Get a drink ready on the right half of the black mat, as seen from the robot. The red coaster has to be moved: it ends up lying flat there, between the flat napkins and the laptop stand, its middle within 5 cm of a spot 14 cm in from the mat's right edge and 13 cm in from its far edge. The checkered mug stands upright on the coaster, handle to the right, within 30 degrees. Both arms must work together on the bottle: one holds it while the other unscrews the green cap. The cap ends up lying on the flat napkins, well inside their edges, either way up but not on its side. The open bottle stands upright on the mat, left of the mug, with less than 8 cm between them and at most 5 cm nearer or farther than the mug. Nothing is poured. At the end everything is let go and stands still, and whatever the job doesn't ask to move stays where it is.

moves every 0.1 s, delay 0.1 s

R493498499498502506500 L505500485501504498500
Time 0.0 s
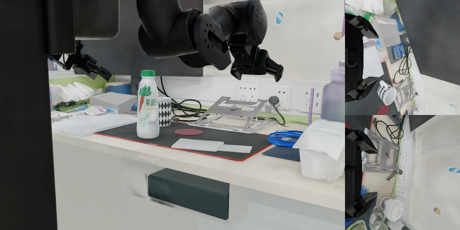C510 R567524539540557572587500451107e499492433 L441529599566559546559498419107e372485496

R485497499496504512500 L510500470502508496500
R484490502497506513500 L513504455501511495500e473480483
R484489502497506514500e500502525 L514504450501512494500e468476487
R482489503498506515500e501501527 L512506447501513495500
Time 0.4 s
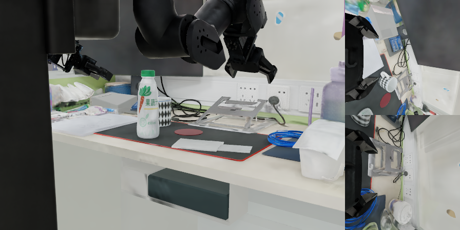C510 R560524537533568565583512446107e497493440 L446528588576552540549497413107e367480492

R487488501497506513500 L513507447500512495500
R484489502497506514500 L513506448500512495500e476480497
R488491499496507514500 L513505449501512495500e474480504
R485494497495507516500 L513507447501513495500
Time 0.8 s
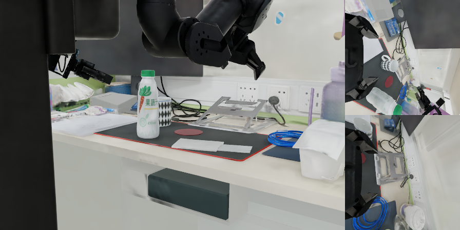C510 R551520537522578559574526438107e500493449 L453528565587542526530497405107e357472488

R481494497495507517500 L514506447501513495500
R477494496494507519500 L514505448501513495500e490492504
R475494496494508519500e508499500 L514504450501513494500e491494507
R473495496494507519500e514499484 L514505449501513494500
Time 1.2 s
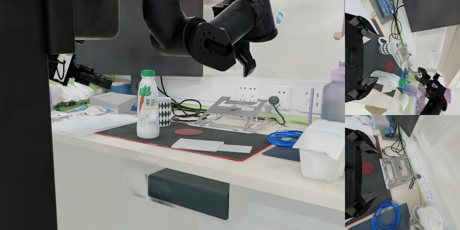C510 R544517537510584553562536430107e504492450 L459529547593535513514498401107e353468488

R472499495494505516500 L514504449501512494500
R468499491490502509500 L512503457501510495500
R461496490488500504500e563479454 L510502466501509496500
R455496487486497499500 L506501483501505498500e498502507
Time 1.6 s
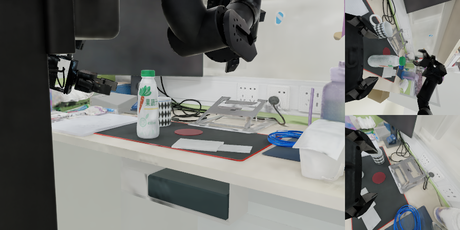C510 R531514536496589544546541421107e517489441 L464530529596527498498500400107e353468489

R452494487486496497500 L502501495e497500508
R453491488487496496500e582444519
R456490489487496495500e573438543
R457488490488496495500e557437563
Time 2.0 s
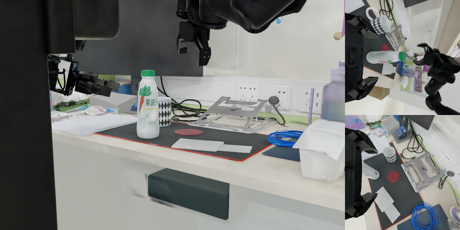C510 R511512531494596526547526415107e544473439 L464530526596526495495500400107e353469491

R457486491488497495500e539438578
R457485492489497494500e521441586
R456485494490496494500
R464487497492495495500
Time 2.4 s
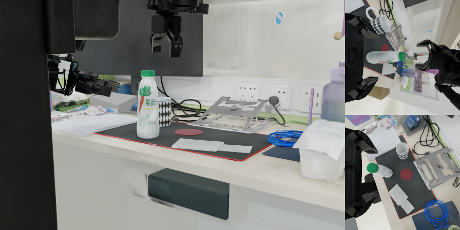C510 R492508526497600507548508413107e557453466 L465530526596526495495500400107e353469491

R470490498494497497500e485474551
R484494500497498498500
R495497502
hold
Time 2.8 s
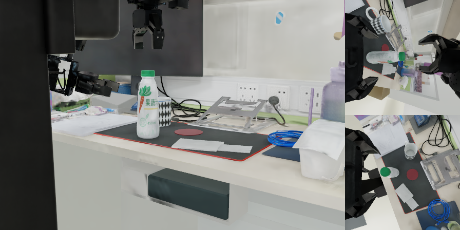C510 R482505525500600500551500414107e553444484 L465530526596526495495500400107e353469491

hold
hold
R500505501500500500485 L517504500
R499509501500500500485 L533508500
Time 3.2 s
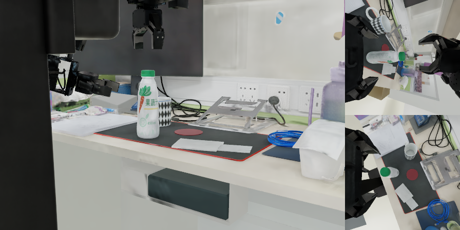C510 R482506525500600500551500414105e553443484 L466531526596527495495500400107e354470491

R499512501500500500473 L544508501500500499492
R498513501500500501481e499489508 L547509502500500499492
R498513500500500501475e499485510 L538505501500500499481e520519515
R503509503501500498483 L529501500500500499486e511513517
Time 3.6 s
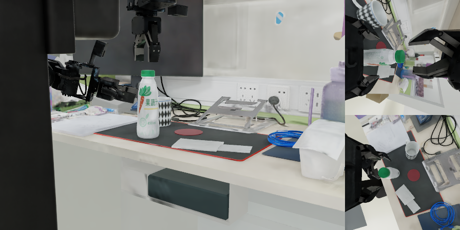C510 R481510525499600499551500414076e553443485 L481534526596526496495500400098e363478492

R502506502500500499490 L514501499500501500460
R500502501 L505500499500500500460
L500501500500500501460
L500501499500500501460
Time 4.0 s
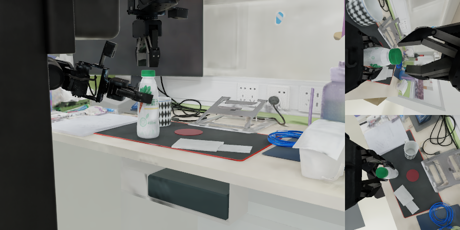C510 R482512526500600500551500414064e552441487 L487534526597526496495500400059e366481496

L500501499500500500460
L499501499500500500460
L499501499500500500460
hold
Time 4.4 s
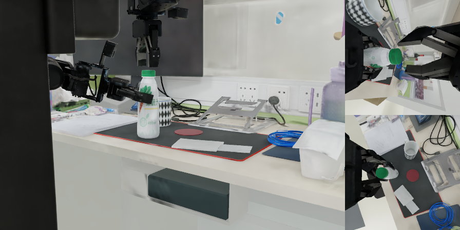C510 R482512526500600500551500414064e552441487 L487535526597526496495500400058e366481496

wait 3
R500507500
R501513501
R501516500500500499491
R501515499500500499491e497497505
R500509499499500500460e499494505
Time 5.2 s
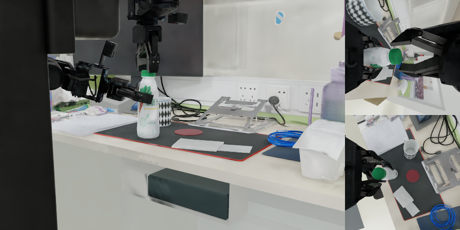C510 R481517526500600500551500414059e552442487 L487535526597526496495500400058e366481496

R503502501500500499460
R502500502501500499460
R502500501500500499462
R502500501500500500462
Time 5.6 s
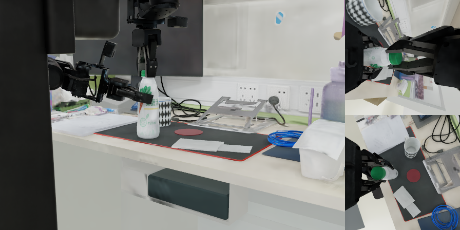C510 R481518526500600500551500414040e551441488 L487535526597526496495500400058e366481496

R502500501500500500462
R502500501500488500490
R502500501500476500490
R503499502501466499490
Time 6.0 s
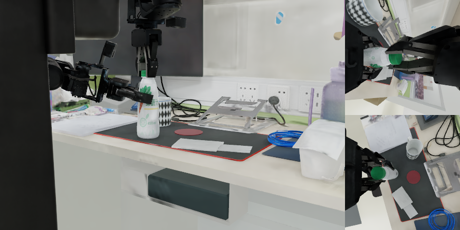C510 R481518525499600499562500421040e552439488 L487535526597526496495500400058e365481496

R503499502501459499490
R503499503501455500490
R502499503501454500490
R502498504501458499490e490487515
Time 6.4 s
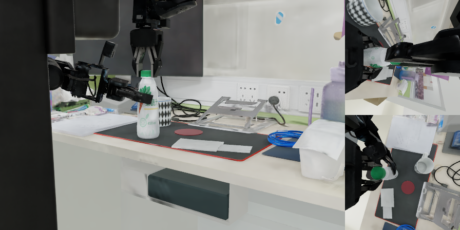C510 R482519525499600499596500472040e552429492 L487535526597526496496500400058e365481496

R501498504501462499490e488494514
R499498504500473500490
R498497504500481500490
R498495504501486501490
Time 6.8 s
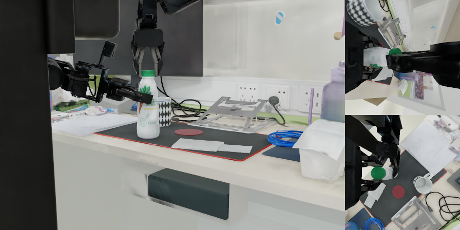C510 R483518525501600499598500521040e548425497 L487535526597526496496500400058e365481496

R498494503501488501490e497502502
R498490503501489500490e499503501
R497488503501491500490
R497484503501493501490
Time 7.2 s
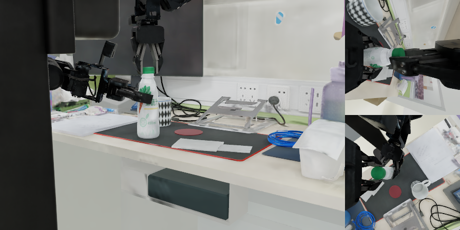C510 R483516525501600499593499538040e547424498 L487535526597526496496500400058e365481496

R497481503501494501490
R499483501500497500490
R499485500e503500497
R500492500e503504497
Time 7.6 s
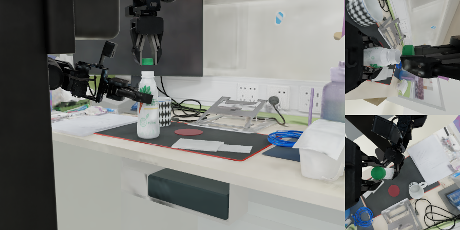C510 R482509526501600500590499543039e547420499 L487535526597526496496500400058e365481496

R498498498
R499500498
R499500498
R499500498
R499500498
R499500498
hold
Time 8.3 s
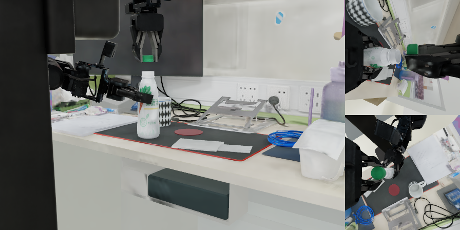C510 R482508526500600500590500543039e548421498 L487535526597526496495500400058e366481496

hold
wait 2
R514501490500506500490
R527502480500512500490
R542506468500519500490
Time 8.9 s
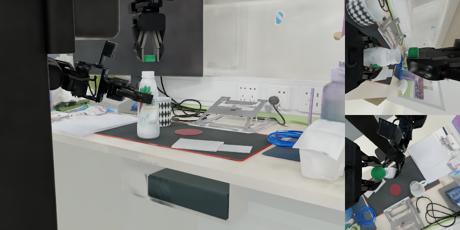C510 R485508524500600500592500538039e551421493 L487535526597526496495500400058e366481496

R549509461500523500490
R548526462499527500490
R541540467499529500490e522530433
R534551469498530501490e512536441
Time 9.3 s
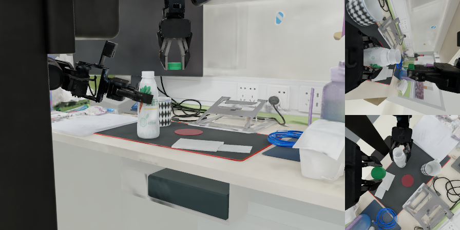C510 R504515511501600502600499505039e564426470 L487535526597526496495500400058e366481496

R527557471498530501490
R526560472498529501490
R525560472498529501490
R518559479498520500490
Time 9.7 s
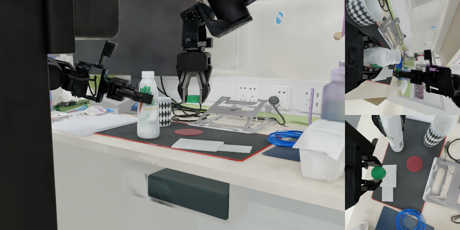C510 R516537502500600502593501464039e567438452 L487535526597526496495500400058e366481496

R510558485498509500490
R503545492498503500490e490526502
R500533495e491522502
R498521498
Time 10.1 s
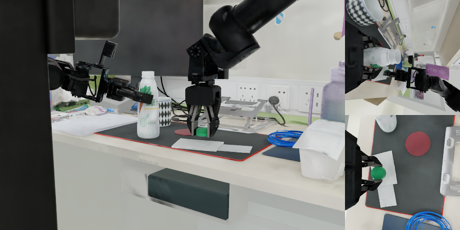C510 R520557498500600500587500451039e564447449 L487535526597526496495500400058e366481496

R499514499
R501507501
R500503501
hold
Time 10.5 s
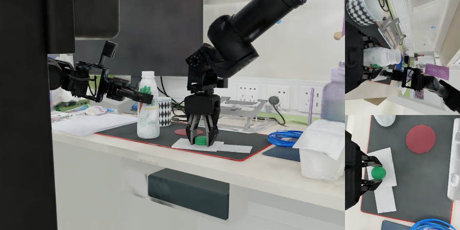C510 R519561497500600499587500451039e562451450 L487535526597526496495500400058e366481496

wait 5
R501500500500500500518
R500500500500500500518
R500500500500500500516
R500500500500500500505
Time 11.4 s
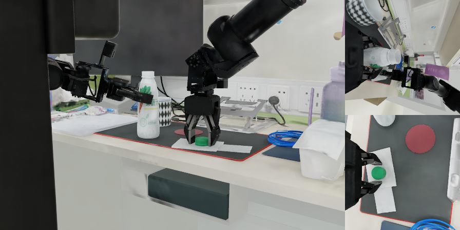C510 R519562497500600500587500451055e562451450 L487535526597526496495500400058e366481496

hold
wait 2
R500486501
R500473502
R497470526501506500521
